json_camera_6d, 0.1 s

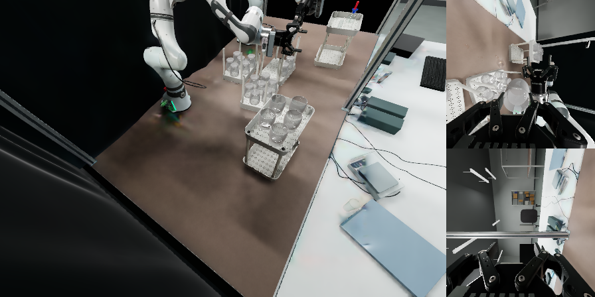R 417 -548 909, 89 33 -31, 7 57 82, 88. L 412 -705 1032, -46 89 -1, -34 -19 -92, 61. Camera 861, -7 -57 -82
{"right": {"position": [0.417, -0.548, 0.909], "rotation": [-0.450, 0.750, -0.484, 0.070, 0.570, 0.818], "gripper": 0.088}, "left": {"position": [0.412, -0.705, 1.032], "rotation": [0.822, 0.417, -0.389, -0.340, -0.189, -0.921], "gripper": 0.061}}

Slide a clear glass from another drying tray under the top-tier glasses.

{"right": {"position": [0.417, -0.548, 0.909], "rotation": [-0.449, 0.751, -0.484, 0.071, 0.570, 0.819], "gripper": 0.088}, "left": {"position": [0.455, -0.662, 0.992], "rotation": [0.829, 0.411, -0.380, -0.238, -0.355, -0.904], "gripper": 0.021}}
